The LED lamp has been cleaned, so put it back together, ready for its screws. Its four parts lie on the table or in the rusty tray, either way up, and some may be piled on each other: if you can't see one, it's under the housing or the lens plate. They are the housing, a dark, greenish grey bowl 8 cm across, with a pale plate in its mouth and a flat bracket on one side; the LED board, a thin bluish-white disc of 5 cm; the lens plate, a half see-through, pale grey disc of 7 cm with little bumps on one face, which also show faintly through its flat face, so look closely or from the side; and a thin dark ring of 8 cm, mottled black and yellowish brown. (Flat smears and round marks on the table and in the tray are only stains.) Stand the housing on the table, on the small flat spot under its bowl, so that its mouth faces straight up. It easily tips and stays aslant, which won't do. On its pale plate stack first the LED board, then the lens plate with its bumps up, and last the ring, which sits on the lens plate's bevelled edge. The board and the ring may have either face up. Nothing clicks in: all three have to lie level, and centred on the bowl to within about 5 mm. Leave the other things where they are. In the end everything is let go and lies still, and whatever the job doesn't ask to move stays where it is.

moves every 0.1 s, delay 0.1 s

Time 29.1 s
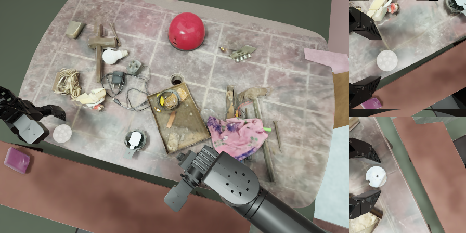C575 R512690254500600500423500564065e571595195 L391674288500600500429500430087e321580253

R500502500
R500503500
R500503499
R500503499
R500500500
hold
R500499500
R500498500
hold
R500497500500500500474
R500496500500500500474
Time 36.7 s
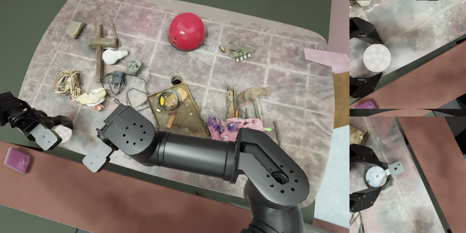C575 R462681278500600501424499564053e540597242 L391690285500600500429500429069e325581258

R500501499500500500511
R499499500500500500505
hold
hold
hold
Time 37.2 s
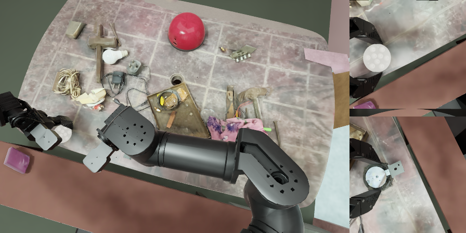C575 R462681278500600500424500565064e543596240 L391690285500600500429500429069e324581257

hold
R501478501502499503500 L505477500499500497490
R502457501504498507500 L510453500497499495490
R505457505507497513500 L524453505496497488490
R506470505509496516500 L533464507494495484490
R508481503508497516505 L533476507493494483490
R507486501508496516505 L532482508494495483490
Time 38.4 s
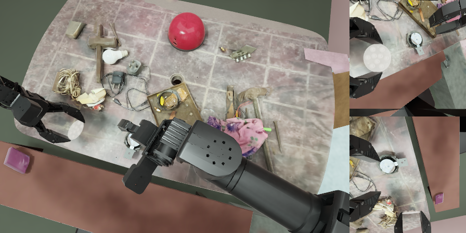C575 R464658279448582523431444545071e566594211 L420664284550583476443510418069e324581256

R511492504507497516500 L531487503491495484490
R511493503508497516505 L530487503491495485490
R511493503508497516500 L530488503492495485490
R510493502507497516500 L531488502492495484490
R510493503507497515500 L531488502491495484490
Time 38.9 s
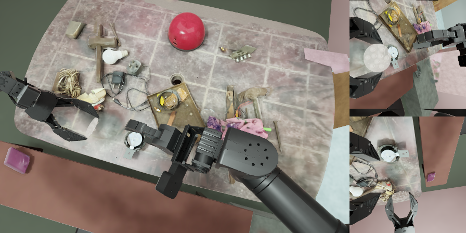C575 R467652280424558529450419530077e569596201 L437656284574560469454511412069e329583262

R510493502507497515505 L530488502491495484490
R510492502507497516505 L531488501491495484490
R510493502507497516506 L531488501491495484490
R508493503508497516500 L531488501491495484490
R507494502507497514500 L528489501491495485490
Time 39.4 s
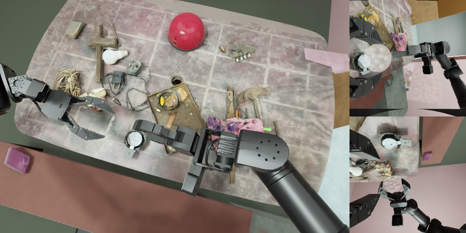C575 R471646281409528530475404513083e569599200 L453648284590529469465507407069e336589269

R506496501505497511500 L523492500493496488490
R505496501504497509500 L519494501495497490490
R503498501502499505500e496510502 L511496502497498494490
R503499501502499504500e497510501 L509497501497498496490
R503498500502499506500 L510494502497498495490
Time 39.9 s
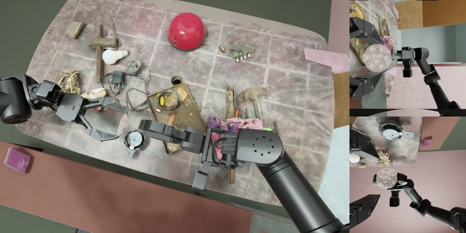C575 R473644281405512528489401505083e567604203 L462645284595512471471503404069e342596274

R502498501502499505500 L510495501498499494490
R502499500502499504500 L508496502498498495490
R502499501501499504500 L507497502498498496490
R502500500501499503500 L507496502498498497490
R502499500502499503500 L507496502499498497490
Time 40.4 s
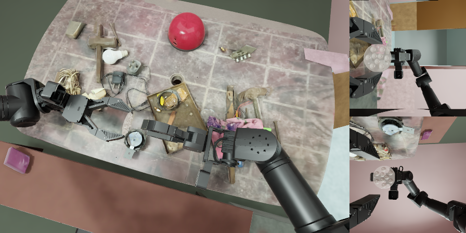C575 R473643282404503526497400501083e566606204 L466643283596504473473500404069e345600275

R502498500501499503500 L506496501499499496490
L504498501
L501500502
L500499502
L500499502
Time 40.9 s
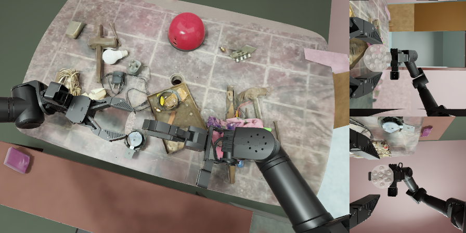C575 R474642282403500526500400500083e565607205 L468642284596500474474500404069e347601276

L500499502
L500499501
L500499501
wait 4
R491500502
R483500504
R481499504
R484499503
R487500502
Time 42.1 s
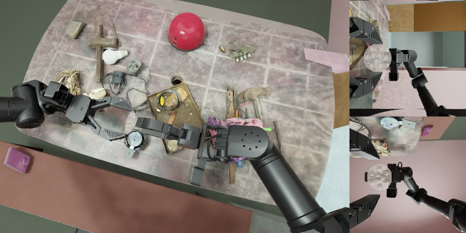C575 R468642284403500526500400500083e564608207 L468642284597500474474500403069e347601276

R490500501
R491500501
R492500501
R492500501
R492501501
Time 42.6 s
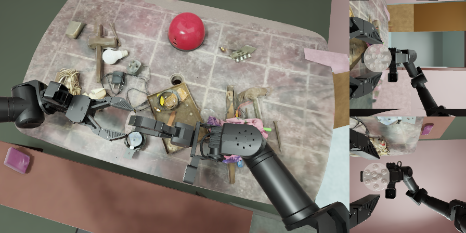C575 R464642285403500526500400500083e563609208 L468642284597500474474500403069e347601276

R493500500
R496500499
hold
R499501500500500500473
R499501500500500500473
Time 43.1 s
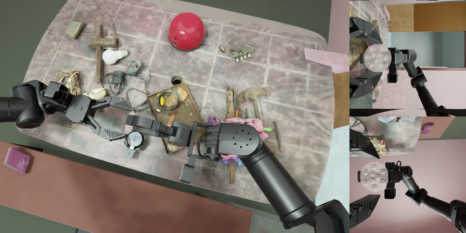C575 R462642285403500526500400500078e562610209 L468642284597500474474500403069e347601276

R500501500500500500480
R500500500500501500489
R500500500500500500489
R500500499500500500489
hold
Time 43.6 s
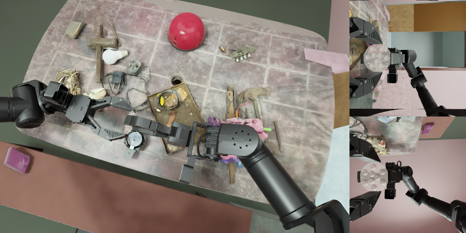C575 R462642285403500526500400500069e562610209 L467642284597500474474500403069e347601276

hold
hold
hold
L500500500500500500518
L500500500500500500518
L500500500500500500515
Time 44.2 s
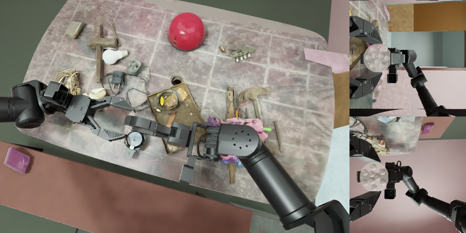C575 R462642285403500526500400500069e562610209 L468642284597500474474500403080e347601276

L500500500500500500507
hold
hold
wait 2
R514504498497502495490 L492500502
R528507495495503491490 L483500504
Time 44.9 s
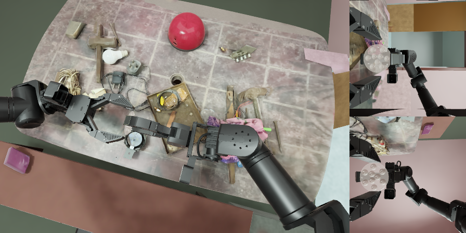C575 R464643284404503527497400502069e563608207 L467642284596500473473500404086e346601275

R522508497493504487490 L478500506
R507509500491505485490 L478501506
R500506500492505486490 L478501506
R500508501492505485490 L478500506
R499508501491505485490 L478500507
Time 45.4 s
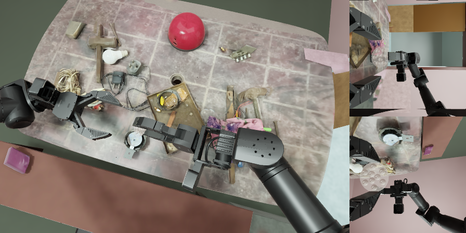C575 R470649284412533533472406520069e568602201 L456642287596500474474500404086e340600271

R499507501491505485490 L478500506
R499507501492505485490 L477500506
R498506501492505485490 L477499506
R498507501491505485490 L478499506
R498507501492505486490 L478499506
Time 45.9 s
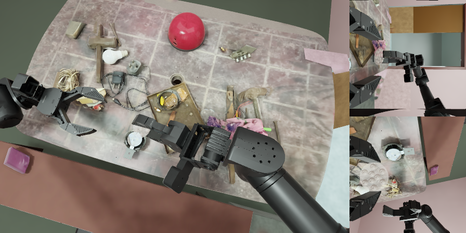C575 R471655285429563532450423541069e569598201 L445641290596500474474500404086e335599267

R496507501492505486490e496504512 L478499505
R496507501491504485490e493506517 L478499505
R495506501491504486490 L478499505
R496506502492505486490 L478499506
R496506502492505485490 L478498506
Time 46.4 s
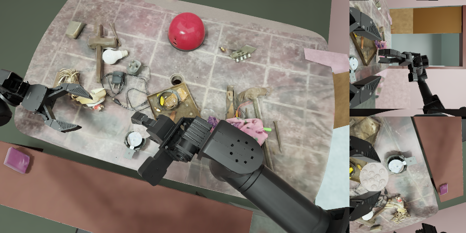C575 R472661285453585525437448558069e565599209 L434640292596500473473500404086e331598263

R495507501492504485490 L478498505
R495507502492504485490 L478499505
R496507503491504485490 L478499505
R496503503495502492490 L486499504
R497502504497502493490 L488499504
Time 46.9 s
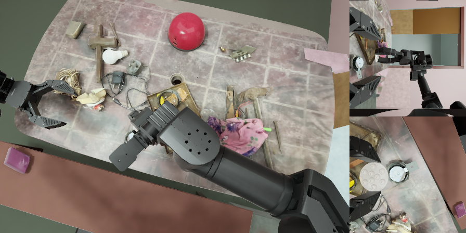C575 R470666285477596513432474569069e557600224 L424640295597500474474500403086e328598260

R501506503495504490490 L487499503
R497505503495503491490 L486499504
R499502503498502495490 L492499502
R499501503499501496490 L494499502
R500502502497502495490 L493499502
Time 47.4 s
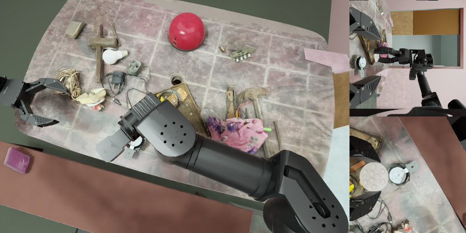C575 R471668285490599506434488574069e551600232 L419639296596500474474500404086e326597259

R499502503497502494490 L492499503
R500502503498502494490 L492499503
R499502503498501495490 L492499502
R500502503497501495490 L493499502
R500501503499501497490e493491508 L496499502
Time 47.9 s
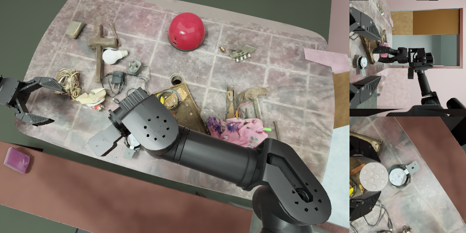C575 R471670285499600500435500576069e546599237 L416639296596500474474500404086e326597258

R499500502e498491504 L498499501
R501498502
R500498502
R499499502
hold
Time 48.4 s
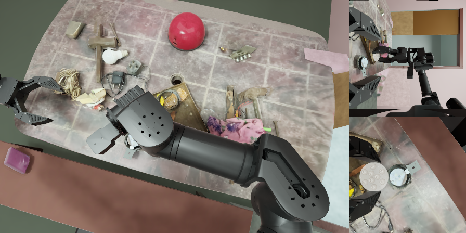C575 R471670286500600501435500576069e544597239 L415639297597500474474500403086e326597258

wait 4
R490506491
R482511484
R478514479
R486510486
R492511491e495500504
R494513494e496499503
